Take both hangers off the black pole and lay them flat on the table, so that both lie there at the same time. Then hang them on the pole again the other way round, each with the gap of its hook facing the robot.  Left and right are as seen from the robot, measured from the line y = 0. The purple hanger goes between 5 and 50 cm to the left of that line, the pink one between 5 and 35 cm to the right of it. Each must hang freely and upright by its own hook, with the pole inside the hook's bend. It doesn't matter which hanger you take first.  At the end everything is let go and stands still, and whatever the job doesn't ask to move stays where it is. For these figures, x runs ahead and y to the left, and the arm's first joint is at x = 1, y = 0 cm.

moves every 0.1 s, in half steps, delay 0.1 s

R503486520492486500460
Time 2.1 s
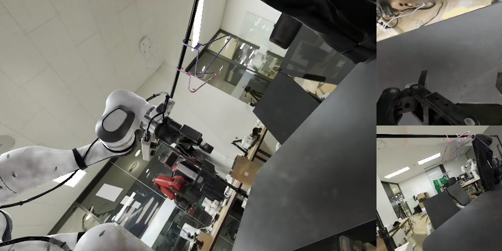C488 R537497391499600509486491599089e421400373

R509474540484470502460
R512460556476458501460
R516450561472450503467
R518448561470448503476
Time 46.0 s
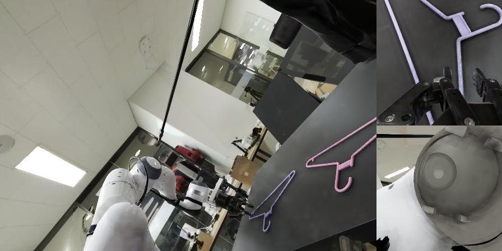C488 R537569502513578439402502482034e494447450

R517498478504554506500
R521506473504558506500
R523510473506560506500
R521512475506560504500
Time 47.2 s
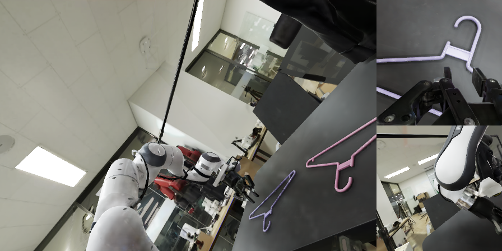C488 R548565486466580450420503559034e508447439

R521500481506560502500
R521498481506560500500
R521496479506560500500
R521496479506560500500
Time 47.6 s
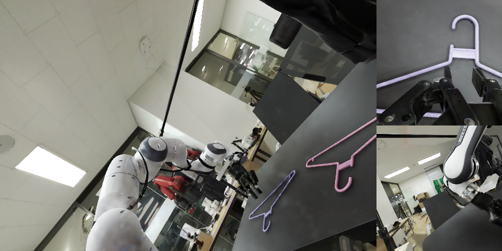C488 R553564481454580461439504579034e513446434

R519496477508560500500
R521496477508560498500
R521496475506560498500
R521494475506560498500
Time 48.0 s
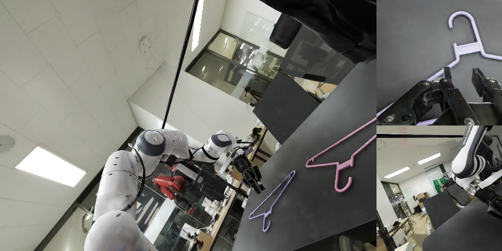C488 R557564476445580476464503593034e517443428

R521494477506560498500
R521494477506560498500
R521494475506560498500
R523494475506560496500
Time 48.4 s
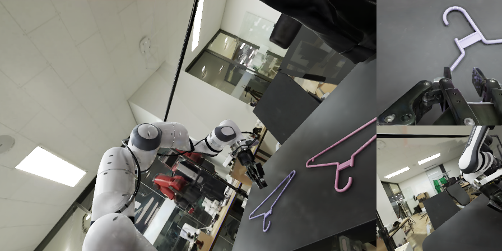C488 R561563471441581493491503600034e518439421

R523492475506560496500
R523490473504560496500
R523490473504560498500
R525490473504560498500
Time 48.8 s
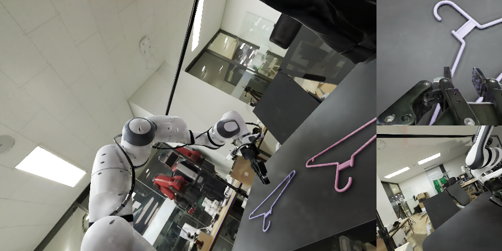C488 R565562465443581509519502598034e519434415

R527490473504560496500
R519492483504546496500
R506504492504534496500
R496514504504526498500
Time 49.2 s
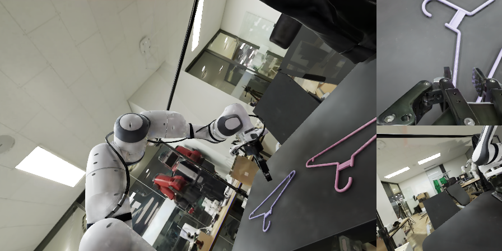C488 R569561461447582523543502590034e518430410

R494520510504522498500
R494522512504516498500
R496518514504512496500
R498516516504510496500
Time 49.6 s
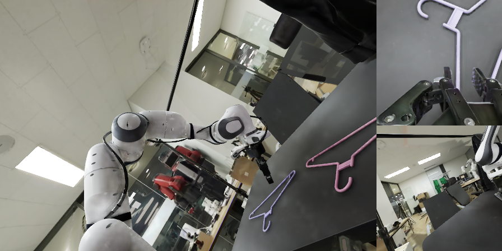C488 R567564460449581527549502587034e518429409

R497516518504508496500
R497516520504506498500
R499512520504506498500
R503510518504506498500
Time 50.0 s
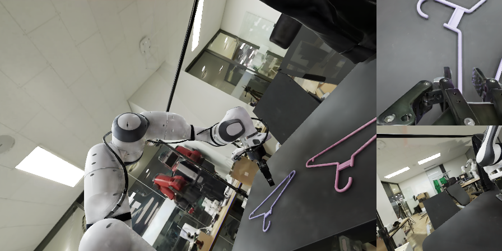C488 R566566460449582527550502587034e518429410

R508510516504506496500
R510508516504508496500
R508508516504508496500
R508508516504506498500
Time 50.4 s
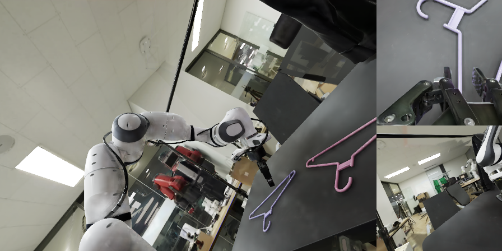C488 R566566461450582528550502587034e518429410

R506506512504504498500
R504506508
R504506504
R502504502
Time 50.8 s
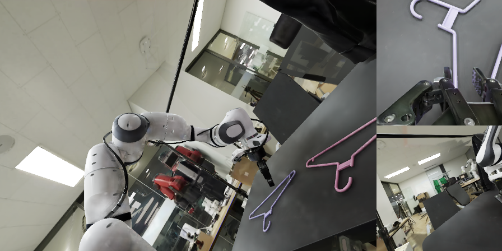C488 R566566463451582530552500585034e518429410

hold
hold
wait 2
R488518508
R478532513
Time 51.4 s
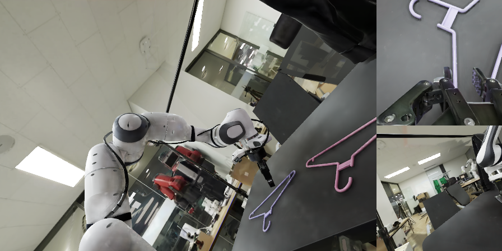C488 R566567463451582530552500585034e518430410

R472538513
R470540511
R472534509
R476528509
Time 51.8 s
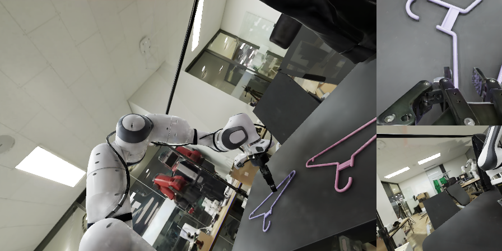C488 R563572465451582531552499585034e519431411

R480522507
R484516506
R488516504
R490516502
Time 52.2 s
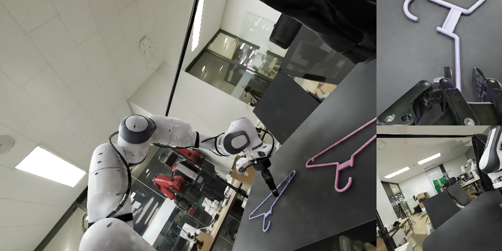C488 R560576466451582531552499585034e519433412

R490514502
R492516500
R492516500
R494512500
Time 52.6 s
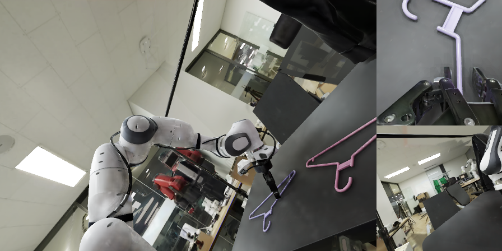C488 R559578467451582531552499585034e520434413

R496508500
R496502500
R498500502
hold
